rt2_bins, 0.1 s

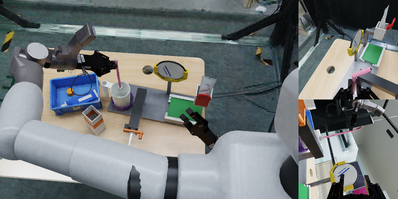R 328 138 186, 63 73 25, -1 -32 95, 41. L 453 394 267, 33 -80 -51, -93 -37 -2, 7. Camera -147 225 1115, 49 4 -87, 8 -100 0

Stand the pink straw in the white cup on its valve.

0 128 128 128 128 128 128 101 127 128 118 129 129 125 255
